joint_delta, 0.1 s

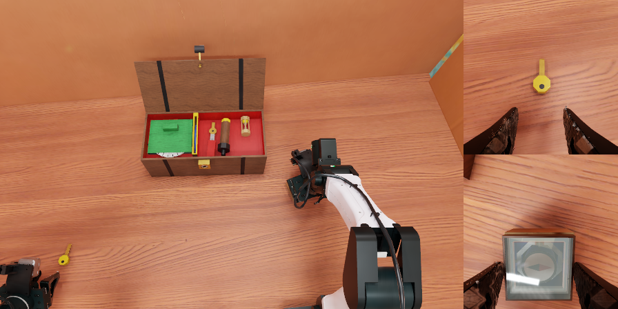R joints -4 99 57 -33 -6 -20, 349 -262 49, 27 8 -96, 27 -96 -1, 64. L joints 75 85 40 -41 40 84, 163 442 66, 64 -11 -76, -17 -99 0, 48. Camera 62 -36 909, 43 -3 -90, -9 -100 -1

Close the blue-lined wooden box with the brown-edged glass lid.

R500500500500500500459 L500500500500500500501
